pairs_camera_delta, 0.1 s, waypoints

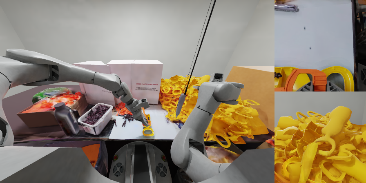R 517 -24 616, 45 -8 89, 88 22 -43, 119. L 75 244 592, 50 76 43, 8 45 -89, 14. Base. Camera 573, 0 -89 -46

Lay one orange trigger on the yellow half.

R: position x=-1 y=+0 z=+0 rotation rx=-0.3 ry=+0.0 rz=-0.2 | L: position x=+3 y=+13 z=-3 rotation rx=-0.8 ry=-1.8 rz=+1.4 grip=-14 | base forward=-1 left=+0 turn_left=+0.0
